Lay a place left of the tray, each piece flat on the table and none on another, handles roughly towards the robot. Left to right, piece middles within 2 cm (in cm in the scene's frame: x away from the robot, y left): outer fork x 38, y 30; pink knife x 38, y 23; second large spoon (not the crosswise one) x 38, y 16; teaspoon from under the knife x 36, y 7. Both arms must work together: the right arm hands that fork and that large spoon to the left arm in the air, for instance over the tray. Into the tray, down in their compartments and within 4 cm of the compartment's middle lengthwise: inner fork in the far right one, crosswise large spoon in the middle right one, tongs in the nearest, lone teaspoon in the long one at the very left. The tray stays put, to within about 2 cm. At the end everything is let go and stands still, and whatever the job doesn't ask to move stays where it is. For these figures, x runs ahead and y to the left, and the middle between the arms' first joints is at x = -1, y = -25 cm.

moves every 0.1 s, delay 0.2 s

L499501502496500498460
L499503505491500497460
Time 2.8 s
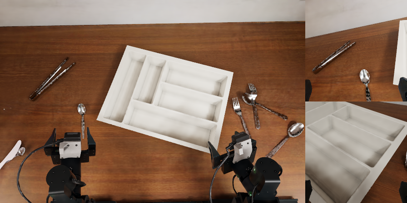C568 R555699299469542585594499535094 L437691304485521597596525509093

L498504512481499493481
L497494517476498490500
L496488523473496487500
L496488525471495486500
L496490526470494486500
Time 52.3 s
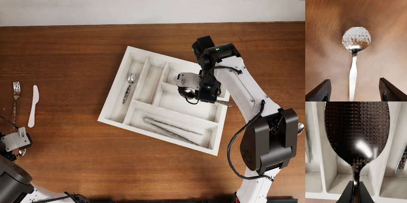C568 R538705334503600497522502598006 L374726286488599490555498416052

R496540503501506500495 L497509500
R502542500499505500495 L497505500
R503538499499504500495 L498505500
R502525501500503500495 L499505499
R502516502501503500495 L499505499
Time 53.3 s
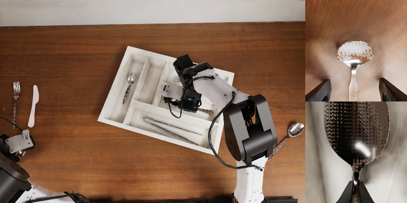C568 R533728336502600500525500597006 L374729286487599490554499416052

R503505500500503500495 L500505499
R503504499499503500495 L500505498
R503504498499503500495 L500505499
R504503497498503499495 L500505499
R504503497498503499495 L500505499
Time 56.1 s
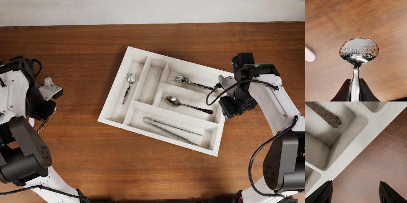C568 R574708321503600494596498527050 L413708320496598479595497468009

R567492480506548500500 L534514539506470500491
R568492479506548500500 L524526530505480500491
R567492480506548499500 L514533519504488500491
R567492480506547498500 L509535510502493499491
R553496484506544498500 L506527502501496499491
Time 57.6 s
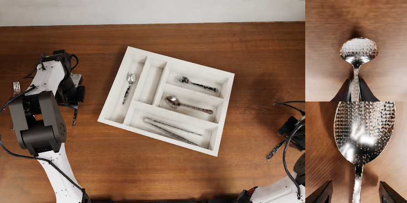C568 R621729303500600496570497429050 L426729334500598482600501502009

R504504500502503500500 L504498504
R504504500502503500500 L504498504
R504504500501503500500 L504498504
R504504500501503500500 L504498504
R504504500501503499500 L504498504
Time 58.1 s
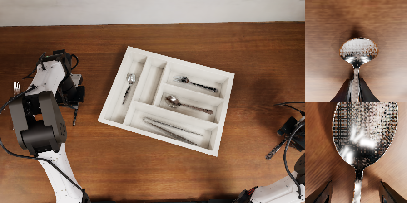C568 R621729303499600497570498428050 L426729334500598482600501502009

R504504500501503500500 L504498504
R504504500501503500500 L504498504
R504504500501503500460 L504498504502500499523
R504504500501503500460 L504498504502500499523
R505502497499503499470 L504498504502500499516
R505502494498503498489 L505499504
R505502494498503498493 L505499504
R505502494498503498493 L505498503
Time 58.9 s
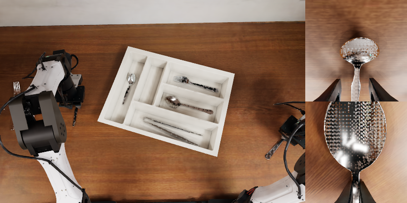C568 R621729305498600500570502428008 L426729334499598482600501502031

R505502494498503498493 L505499504
R509489498500503496493 L504486508504500499500
R512476503502503495493 L503474513506500499500
R512452502502503494493 L503459513507500499500
R512428504503503494493 L502446515508500500500
R497419512507502492493 L502439514509500500500
R479423517509502491493 L502434513511501499500
R452446514506502494493 L506433511515505496500
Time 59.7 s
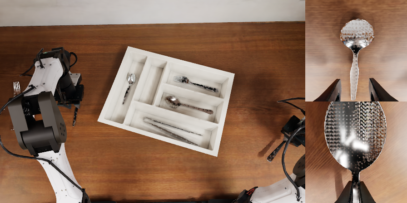C568 R619717303496600495570500428008 L427722333500597478600500502031

R437464515505503496493 L509434508518509493500
R431476512504505497493 L515443502520512491500
R426482505501507498493 L521451497520514490500
R427482505502509498493 L527464489519516489524
R427481507504510498493 L531472486520517488524
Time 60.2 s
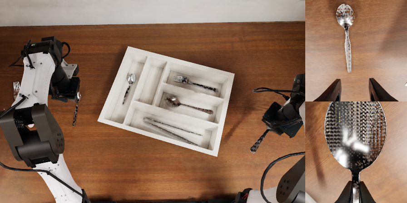C568 R591705309498600495576498435008 L430705332506599490600493493031

R428480508504510498493 L536476483521517489511
R428479509504511499493 L541476481521517489500
R429476514506511499493 L545475480522518490500
R427476519506511500493 L546476479522517490500
R426478518505510500493 L545477479522517491500
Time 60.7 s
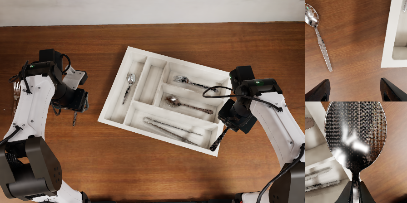C568 R557702311500600494577496437008 L442701323518598509595485473054

R425479518505510500493 L545477479521516491500
R425478518505510501493 L545478478522516491500
R424477518505509501493 L544478478522515492500
R426477517505509502493 L544479477522515493500
R428478517505508502493 L543479477522514493500
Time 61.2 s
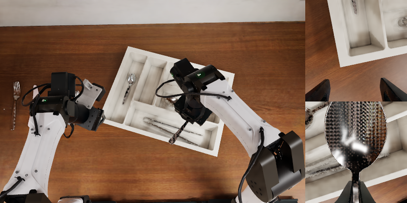C568 R525699316502600493577494437008 L458698314530591528586487451054

R443482514505508502493 L541481477521513493500
R455486513505507503493 L540482477521512493500
R472494511504506503493 L537488483518510494500
R479499510504506503493 L533494487515507495500
R487504508504505502493 L526506499509503497500
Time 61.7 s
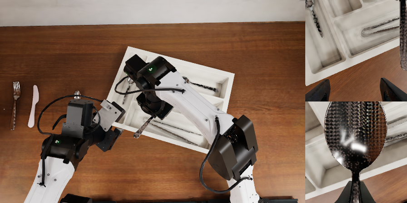C568 R501698319503600494576494435008 L474694305543579544574498433054

R490505508504504503493 L521514506505499498500
R495499506504503502493 L514514510502497499500
R501497503502503501493 L509512508
R501494503502503501493 L507506509502498499500
R501493503502503501493 L507503509503499499500
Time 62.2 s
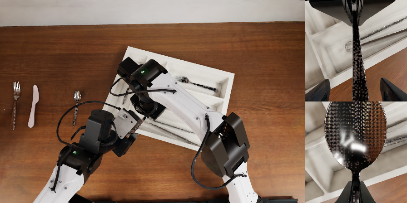C568 R498703320502600495575496434008 L483701306546575547572500430054

R500492503502503501493 L505500505
R500492503502503501493 L503496503
R500492503502503501493 L502492502503500498500
R500492503502503501493 L503492502503500498500
R500492503502503501493 L503492502503500498500
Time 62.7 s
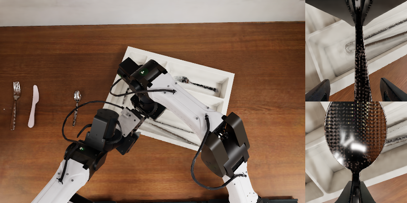C568 R498703320502600495575496434008 L484704308545576547572501431054

R500492503502502501493 L503492502503500498500
R500493504503501501493 L503492502503500498500
R500493504503501501493 L503492502503500498500
R500493503 L502493501503500499500
R500493503 L502493501503500499500
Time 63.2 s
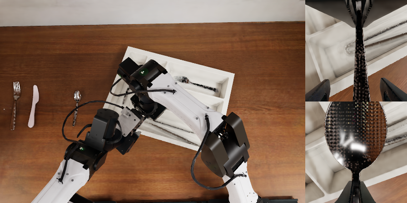C568 R498703320502600495573495432008 L484704308545575548572500431054

R500493503 L502493501503500499500
R500493504 L502492501503500498500
R500493503 L502492501503500498500
R500493503 L502492501503501499500
R500493503 L502491502503501499500
R500493503 L502491502503501498500
R500493503 L502491502503501498500
R500493503 L502491502503501499500
R500493503 L502491502503501499500
R499493503 L502491502503501498500
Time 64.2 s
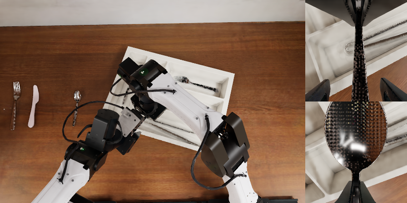C568 R498703320502600496573495432008 L484704308545575548573500431054

R499493502 L502491502503501498500
R499494502 L502491502503501499500
R499495501 L502491502503501499500
R500495501 L502491502503501498500
R500495501 L502491502503501498500
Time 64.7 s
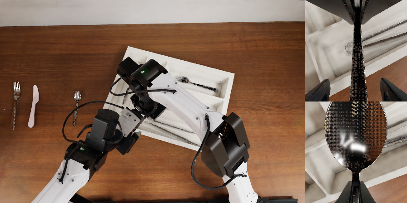C568 R498702321502600496573496432008 L484704308545575548573500431054

R500495501 L502491502503501499460
R500495501 L502491502503501499460
R500495501 L502491502503501498466
R500495501 L501491502503500499482
R500495500 L501491502503500499483
R500495501 L501491502503500499483
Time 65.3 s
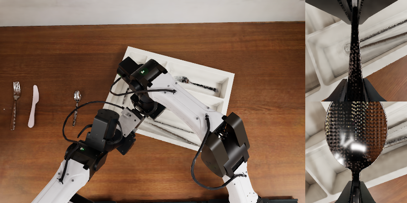C568 R498702321502600497573497431008 L485704308545575548572500431017

R500495501 L501491502503500499490
R500495500 L501491502503500499490
R500495501 L501491502503500499490
R500495501501499501523 L501491502503500499490
R500496500501499501523 L501492502503500499490
R500496500500500501516 L502493502
R501496500 L502496502
R500496500 L501497502
R500497500 L501497502
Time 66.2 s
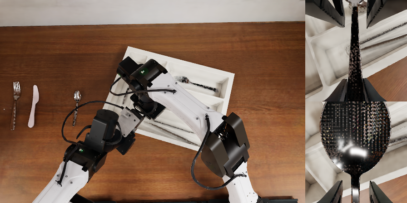C568 R498702321501600497573497432029 L485703308545574549573501431017

R504491504500499501529 L501497502
R508487507500499501529 L501497502
R521476513501499501514 L495497496
R535469517 L489496490
R549473509506490501500 L469497484501499499490
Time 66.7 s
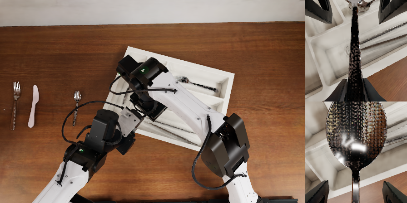C568 R499699322502600497573496432058 L484703308545574549573501431017

R554479497513480502500 L451503480500498500490
R563490478515473498500 L438506492500491501490
R569500469514470494500 L437506504501486500490
R573508468513469491500 L434509512500484500490
R574511468513469490500 L432512512498483500490
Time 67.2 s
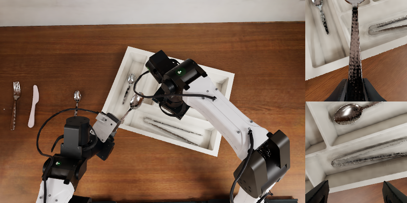C568 R520690319497599513584509447058 L462701306535574558584503446017

R573511468513468488500 L432512514498484499490
R572510467513468487500 L432507519500484499490
R566510469513469486500 L430499523503484500490
R561511470511470485500 L428496526504483501490
R545512477507475487500 L430500523502480500490
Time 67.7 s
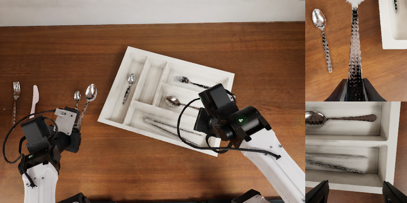C568 R549690306498594535597509479058 L430707312514577562597501476017

R530513484504479489500 L434504521501477500490
R512514490499484493500 L447518516501483499490
R503514493497489497500 L457531511500490499490
R499513495496493499500 L475542505499495498490
R498513496496496500500 L488544502
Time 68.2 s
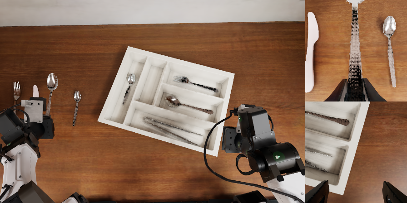C568 R562690300502589545600498500058 L406712320497575566600503501017

R498513496496497501500 L498538497498500497490
R498513496496498501500 L504536492496500496490
R498513496496498501500 L503528493497501497490
R498512496496498501500 L503524494
R498512496496498501500 L504519494498501497490
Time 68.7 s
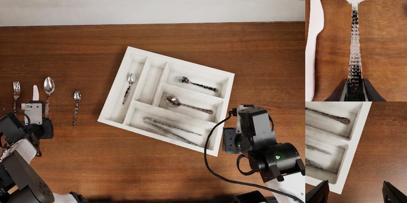C568 R562690300502590545600497502058 L402724322495575566600504503017

R498512496496498501500 L504514493
R498512496496498501500 L503510494
R498512496496498501500 L503509495
R499510497497499501500 L503509495
R499507498 L503509495
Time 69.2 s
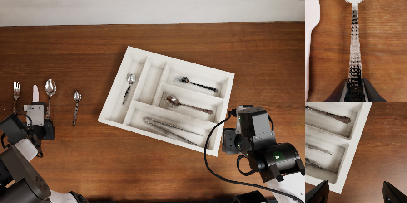C568 R562691299501590543600497503058 L402727322496575566600503503017

R499505499 L503509495
R499503500 L503509495
R500503500 L503509495
R500503500 L503509495
R500503500 L504507495
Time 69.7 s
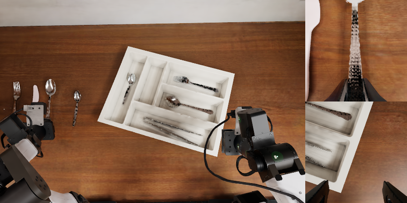C568 R562692299500591542600498503058 L402727322496576565600503503017

R500503500 L503504498
R500503499 L502501499
R500502499 L502501499
L502501499
L502501500
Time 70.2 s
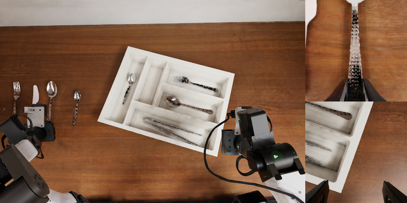C568 R562693299500591542600498503058 L402729321497576565600502503017

L502502499
L502501499
L502502499
hold
L501501500
L501501499
L501501500
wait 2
L501501500500500500524
L501501500500500500524
L501501499500500500519
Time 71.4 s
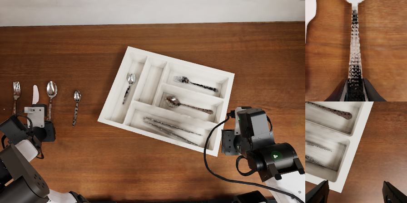C568 R562693299500591542600498503058 L402729321497576565600502502021

L502502499
L502502499
hold
L498488503501500501500
L494474507503500503500
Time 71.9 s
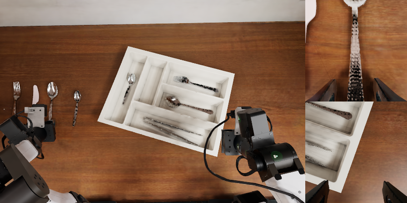C568 R562693299500591542600498503058 L402729321497576565600502502040

L495452507502500503500
L493431509503500504500
L505422503501500506500
L519426493498500506500
L537445480494499504500
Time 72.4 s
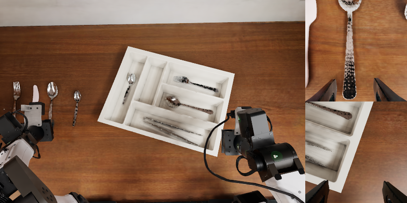C568 R562693299500591542600498503058 L405716318500579561600498502040

L545457474494498504500
L548465470493497504500
L550470466492495503500
L547475466492494503500
L542475469494492503500
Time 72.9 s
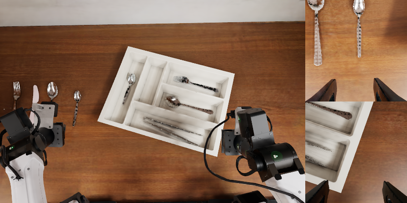C568 R562693299500591542600498503058 L428700304505587549600497495040

L526476479497491504500
L513477489500490504500
L500481498502490504500
L496485501503492503500
L494486503504494503500
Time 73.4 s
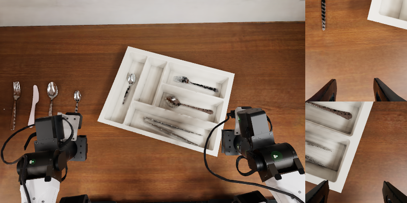C568 R562693299500591542600498503058 L443696294504592540600497496040

L495486503504496503500
L496487503504497503500
L496486503504497503500
L496487503504498503500
L496487503504498503500
